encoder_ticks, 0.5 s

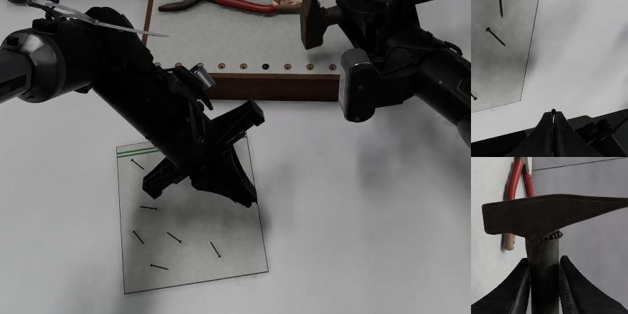R joints 23 124 -59 -22 -48 -72, 474 -43 122, 75 62 -22, 27 2 96, 21. L joints -20 113 -67 -46 63 -10, 273 67 81, -29 -58 -76, 40 -79 46, 0. Camera 3 3 707, 44 11 -89, 7 -99 -9
2307,3456,1373,1800,1506,1226,21,1821,3339,1285,1528,2765,1934,0

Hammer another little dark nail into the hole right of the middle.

2309,3456,1377,1800,1500,1227,0,1843,3322,1269,1491,2681,2216,0
